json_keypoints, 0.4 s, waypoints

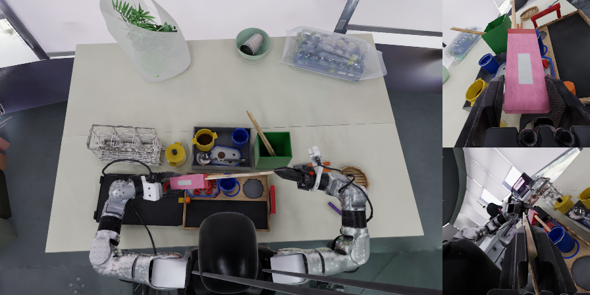R 249 -147 220, 24 97 1, 65 -16 -74, 6. L 254 135 127, 21 -94 -27, -88 -6 -47, 40. Camera -26 20 1103, 37 -1 -93, -3 -100 0
{"right": {"points": [219.6, -263.0, 219.1, 240.6, -144.6, 229.3, 257.3, -148.7, 210.3]}, "left": {"points": [228.1, 247.2, 160.0, 227.3, 132.8, 113.1, 279.9, 136.5, 141.3]}}

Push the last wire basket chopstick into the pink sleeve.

{"right": {"points": [199.3, -293.0, 184.3, 223.9, -175.8, 196.7, 236.4, -178.5, 181.3]}, "left": {"points": [228.1, 247.0, 160.0, 244.8, 133.8, 122.6, 262.4, 135.0, 132.0]}}
